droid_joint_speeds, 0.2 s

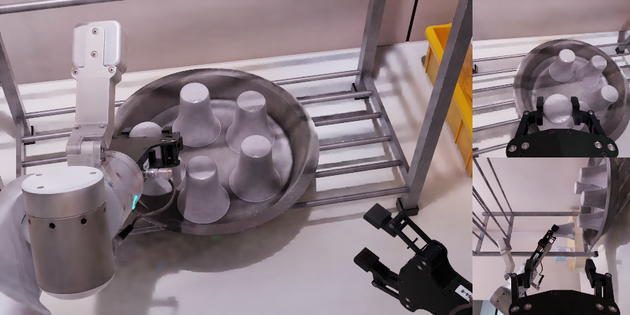R joints -10 33 -9 -120 122 13 -11, 467 -125 184, 82 57 0, 1 0 -100, 69. L joints -53 24 45 -90 -85 47 47, 636 77 185, 79 -25 -55, -23 -97 12, 35. Camera 116 76 782, 62 -12 -78, -18 -98 0

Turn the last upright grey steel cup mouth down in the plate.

[0.00, 0.00, 0.00, 0.00, 0.00, 0.00, 0.00, 0.00, -0.24, -0.10, 0.19, 0.53, 0.29, -0.05, -0.48, 1.00]
